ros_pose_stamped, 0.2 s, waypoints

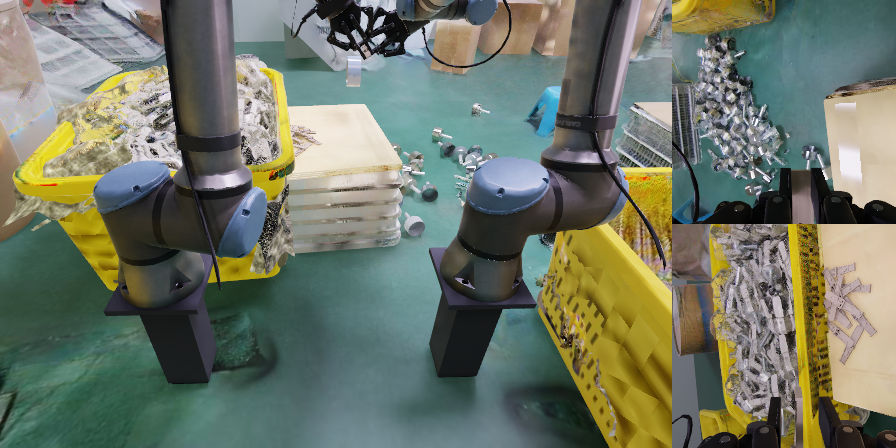R 576 -118 571, 0 82 -57, 0 -57 -82, 30. L 505 -114 582, -2 -57 -82, 0 82 -57, 17. Camera -561 5 844, 80 -4 -60, -4 -100 1
right_pose: {position: {x: 0.5758, y: -0.1184, z: 0.5715}, orientation: {x: -0.887, y: 0.003, z: -0.001, w: 0.463}}
right_gripper: {position: 0.0298}
left_pose: {position: {x: 0.5047, y: -0.1135, z: 0.5819}, orientation: {x: -0.003, y: -0.953, z: 0.301, w: 0.009}}
left_gripper: {position: 0.0168}

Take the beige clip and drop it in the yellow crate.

right_pose: {position: {x: 0.5757, y: -0.1184, z: 0.5716}, orientation: {x: -0.887, y: 0.003, z: -0.001, w: 0.463}}
right_gripper: {position: 0.0268}
left_pose: {position: {x: 0.5047, y: -0.1135, z: 0.5818}, orientation: {x: -0.003, y: -0.953, z: 0.301, w: 0.009}}
left_gripper: {position: 0.0002}
